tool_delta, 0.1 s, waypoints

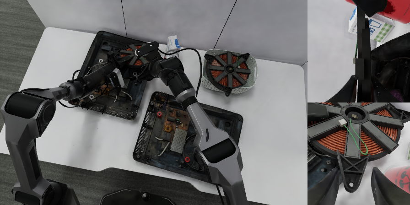R -13 733 407, -27 82 50, 86 -4 51, 36. L -98 756 452, 73 24 64, 6 91 -41, 14. Camera 859, 0 94 35, 100 0 0

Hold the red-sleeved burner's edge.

R502498472501499500506 L498497499501498499486
